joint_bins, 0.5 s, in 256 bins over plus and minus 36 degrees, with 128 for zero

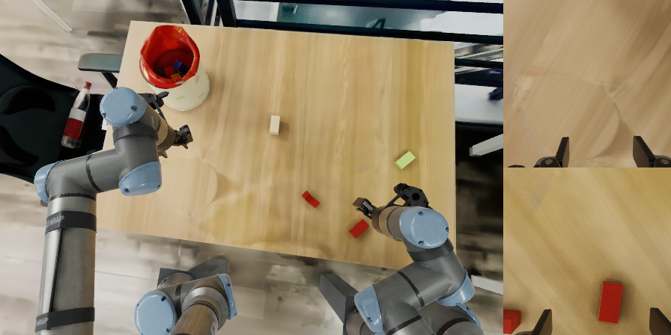R joints -55 -66 -141 -59 89 68, 325 -252 116, 8 2 -100, -56 -83 -7, 87. L joints -70 -82 -112 -77 90 -11, 440 325 220, -1 0 -100, 51 -86 0, 61. Camera 266 29 1027, 18 9 -98, 13 -99 -7

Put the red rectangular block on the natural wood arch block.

131 125 122 132 130 138 255 128 128 128 128 128 128 175
